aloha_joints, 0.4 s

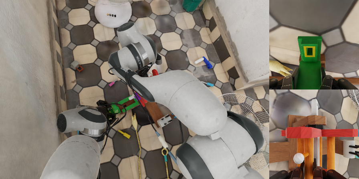R joints 22 37 -7 -83 -4 92 87, 565 -73 170, -40 -27 -88, -84 -27 47, 18. L joints 18 14 -19 -142 -69 149 -46, 477 120 77, 17 -55 -82, 95 31 -1, 45. Camera 308 115 1003, 27 -14 -95, -21 -97 8
[0.317, 0.246, -0.336, -2.487, -1.200, 2.594, -0.799, 0.51, 0.389, 0.641, -0.117, -1.453, -0.075, 1.612, 1.519, 0.20]

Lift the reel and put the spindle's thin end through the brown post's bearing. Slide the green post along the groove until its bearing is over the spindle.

[0.312, 0.263, -0.342, -2.475, -1.214, 2.607, -0.793, 0.06, 0.389, 0.640, -0.116, -1.455, -0.077, 1.613, 1.519, 0.00]
